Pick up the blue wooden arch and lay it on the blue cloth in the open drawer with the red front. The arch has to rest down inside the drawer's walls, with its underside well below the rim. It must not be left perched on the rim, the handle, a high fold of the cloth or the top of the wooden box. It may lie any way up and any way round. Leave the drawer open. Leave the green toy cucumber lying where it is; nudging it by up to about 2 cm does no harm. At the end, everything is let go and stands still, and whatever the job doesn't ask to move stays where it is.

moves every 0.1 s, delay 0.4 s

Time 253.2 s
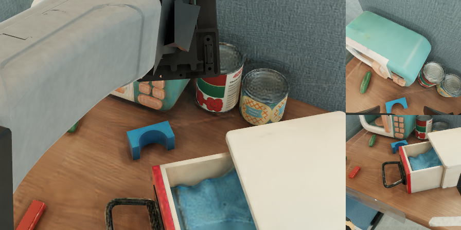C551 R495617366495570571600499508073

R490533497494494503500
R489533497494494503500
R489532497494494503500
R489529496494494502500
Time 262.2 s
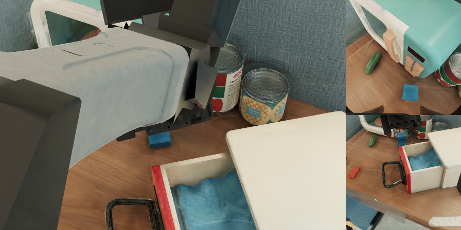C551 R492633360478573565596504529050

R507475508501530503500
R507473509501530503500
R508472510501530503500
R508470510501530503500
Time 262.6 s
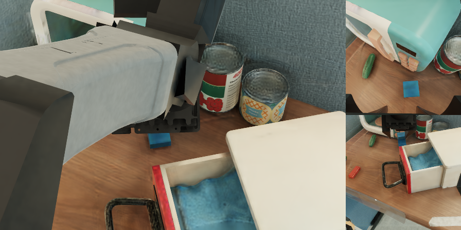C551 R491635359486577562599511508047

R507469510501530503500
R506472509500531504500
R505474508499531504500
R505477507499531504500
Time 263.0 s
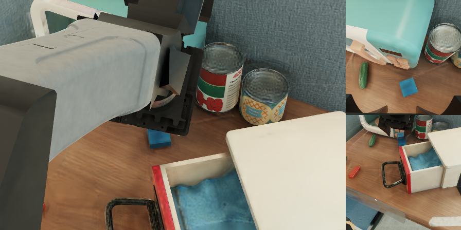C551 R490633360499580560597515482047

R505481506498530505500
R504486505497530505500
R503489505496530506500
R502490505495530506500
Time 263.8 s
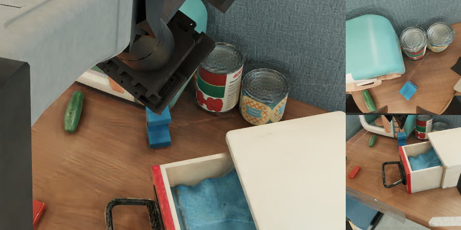C551 R490625364521584551573521435047

R501497504496530505500
R501498504496530505500
R502499503496530505500
R502500502496530505500
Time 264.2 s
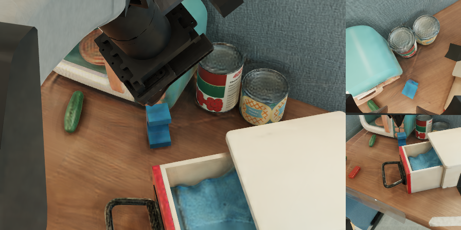C551 R489624366528587540552521417047

R502501500497525504500
R502502500498520502500
R502502500498516501500
R502501503499514501500
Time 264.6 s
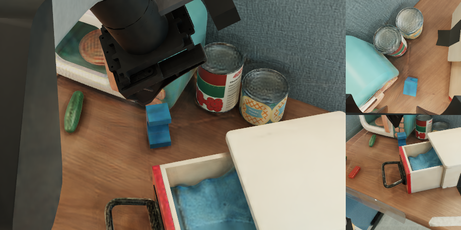C551 R488626367531591527527519406047

R502498505500511500500
R503495505501508499500
R503493505502505499500
R503492506502503498500
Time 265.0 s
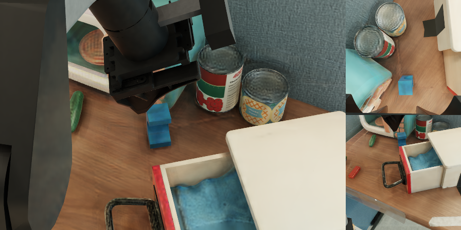C551 R488629366532593518510515402047

R503492506502502498500
R503492506502502498500
R503493505
R502496502
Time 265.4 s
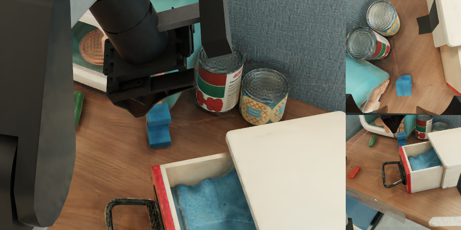C551 R488630366532594514502514401047

hold
hold
hold
hold
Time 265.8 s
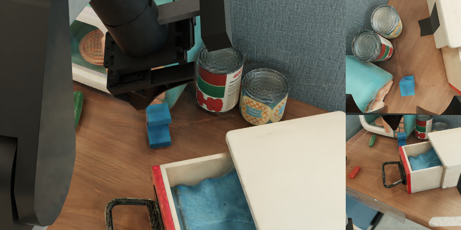C551 R488628367533593515500516401047

hold
R499498499502493498509
R498495497503486495509
R498494495505480493506
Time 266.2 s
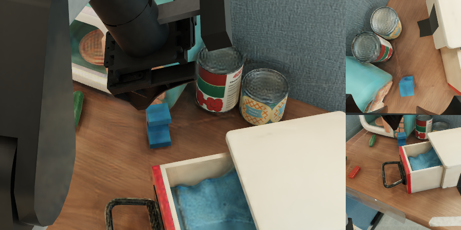C551 R489628367534593514500515401047

R498490495508476491500
R501482499511474490500
R502479504513473489500
R503481505514473489500
R502484504513472489500
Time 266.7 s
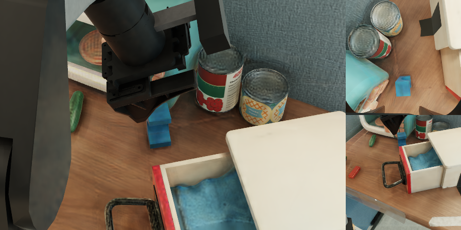C551 R488631364534593516510513401057

R502486503512472490500
R502486504512471490500
R503486504513471491500
R502487503513470491500
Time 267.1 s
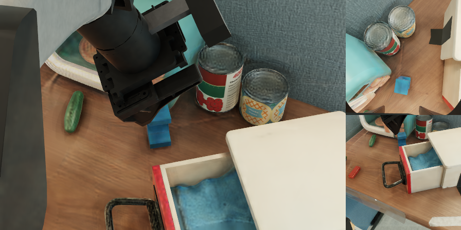C551 R488629362536588529534517407057

R504488504513471491500
R506489504513471491500
R505490505513471491500
R505490505513470491500
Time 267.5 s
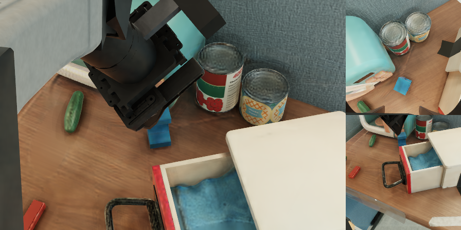C551 R488628361535584543557517420057

R504490505513470490500
R504490506514470490500
R503490506514470490500
R503491506514469490500
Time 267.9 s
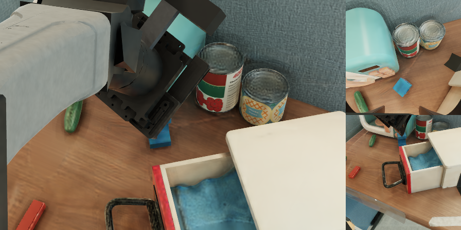C551 R490629360529579553574517435057

R502491506514469489500
R501491506514469489500
R500491506514469489500
R500491506514469489500
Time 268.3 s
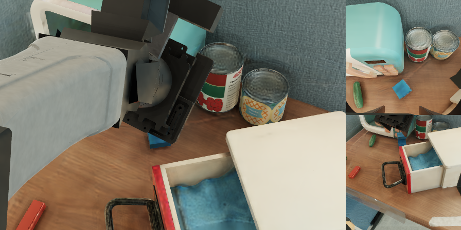C551 R492631360518574565590515458057

R500493506513474490500
R500496505511478491500
R499500505510481493500
R500503504508483494500
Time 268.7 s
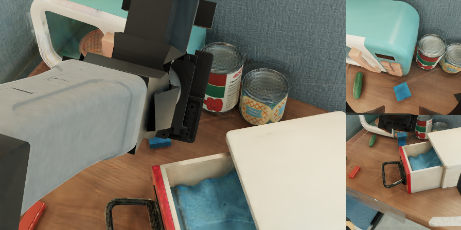C551 R493632360507569572597511480057

R500505502506487496500
R499505500504491497500
R498502499504494498500
R498501498504495499500
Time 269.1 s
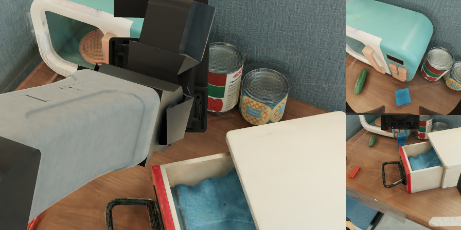C551 R494631363496563578600504502057

R498502498504496499500
R498502498503496500500
R499501498503497500500
R501497500503498499500
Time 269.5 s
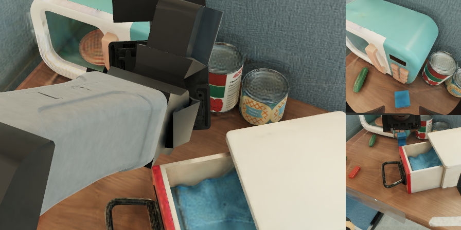C551 R494631363493562578600502508057

R501497501
R500497501
R500497500
R500497500
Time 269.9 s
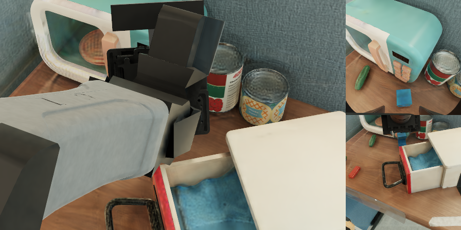C551 R494633363490560579599502511057

R500498499
R500498499
R500498499
R500498499
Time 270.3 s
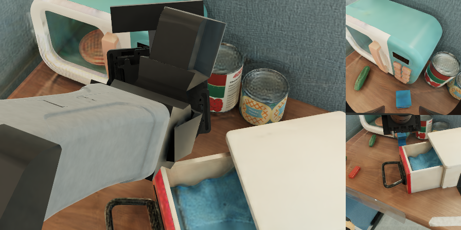C551 R494632363490559580599501512057

R500498499
hold
hold
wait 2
R500509505
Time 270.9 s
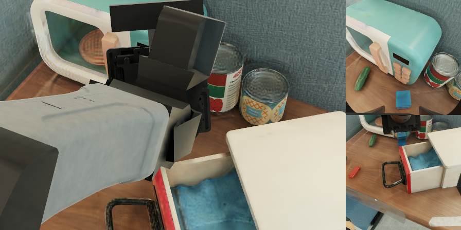C551 R494632363490559580599501512057

R500514510
R500519514
R501522514
R500521514
R500515514
R500513513
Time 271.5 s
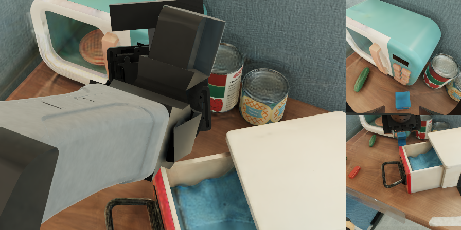C551 R494632364490558581599500512057

R501513513
R501513512
R501514512
R501512511
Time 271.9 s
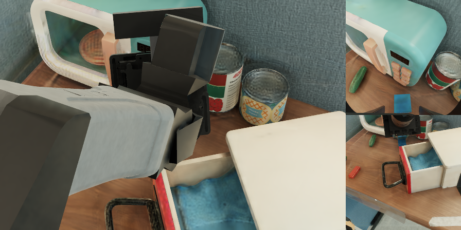C551 R494637366489559580599501513057

R502510510
R502508509
R502506508
R501506508
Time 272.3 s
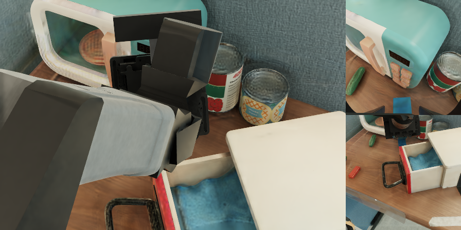C551 R494639367489559580599501513057

R501506507
R501506507
R501505506
R502500506
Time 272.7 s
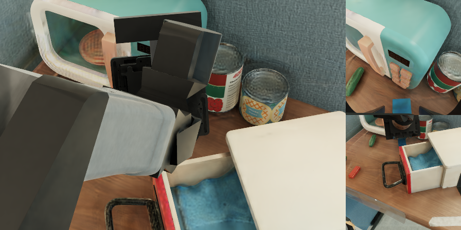C551 R494640368489559580599501513057

R503495506
R502494506
R501496503
hold
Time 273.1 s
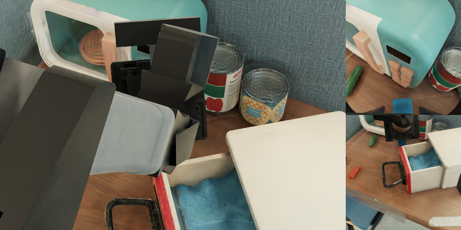C551 R494643368490560579599502512057

R499501499
R499502499
R499502499
R499501499
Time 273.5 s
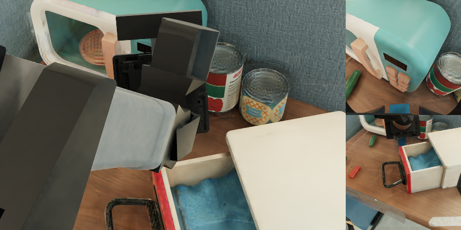C551 R494641370491559580599501511057

R500501498
R500501499
R500502498
R500501499
R500501499
hold
R500502498
R500501499
R500501499
R500501499499500500460
R500501499499500500460
R500501499499500500460
R500501498499500501474
R500501499499500501475
R499501499499500501475
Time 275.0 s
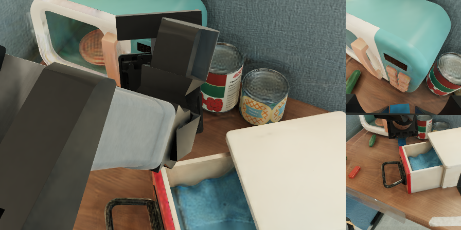C551 R494641370491559580599501511043

R499501499
R500487497498500500490
R501473496496500500490
R502461491489499498490
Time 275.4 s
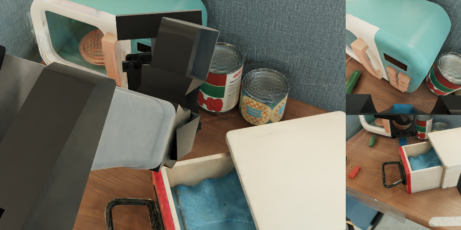C551 R494641370491559580599501511026

R504451487484498496490
R506449479479497494490
R504457468474497494490
R502470454469496495490
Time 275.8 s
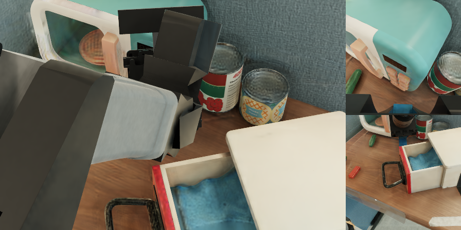C551 R494639370490563577599503511026

R501481446466496496490
R503491441464496496490
R506499438463496497490
R508504435463496497490
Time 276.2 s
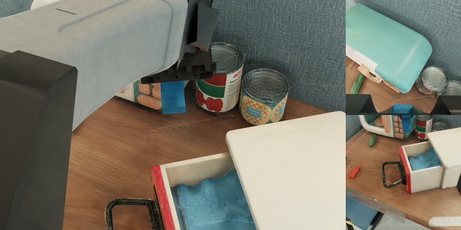C551 R498621370493573568599499512026

R510503436464496496490
R512504439467497496490
R514506445471497496490
R513506454476497496490
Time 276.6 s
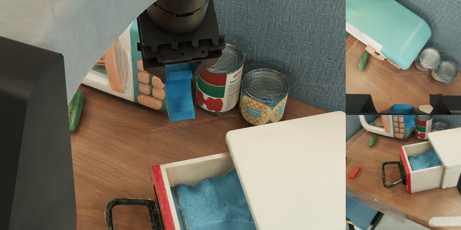C551 R500614359494589545599499515026

R511509465482497497490
R509509476487498497490
R509510483491498497490
R508512486492498498490
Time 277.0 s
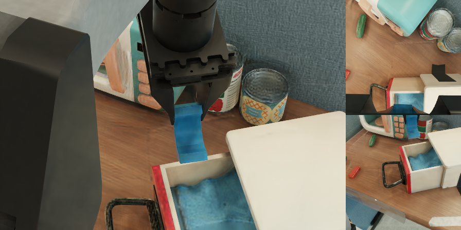C551 R502615344496599516598501518026

R507514486492499498490
R505515486492499499490
R505515485492499499490
R505515486493499499490
